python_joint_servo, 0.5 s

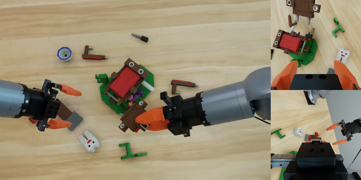R joints 38 95 -64 16 44 -106, 221 -22 250, -5 85 -52, 34 50 80, 26. L joints -26 97 -84 57 -30 88, 272 137 221, 2 -58 -82, -86 40 -31, 65. Camera 138 1 756, 30 -2 -95, -8 -100 0
right.servo_j([0.656, 1.650, -1.112, 0.280, 0.776, -1.846])
right.gripper.move(0.026)
left.servo_j([-0.452, 1.698, -1.464, 0.999, -0.518, 1.540])
left.gripper.move(0.065)

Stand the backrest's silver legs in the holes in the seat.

right.servo_j([0.672, 1.602, -1.051, 0.157, 0.646, -1.595])
right.gripper.move(0.011)
left.servo_j([-0.428, 1.656, -1.431, 0.983, -0.460, 1.537])
left.gripper.move(0.066)
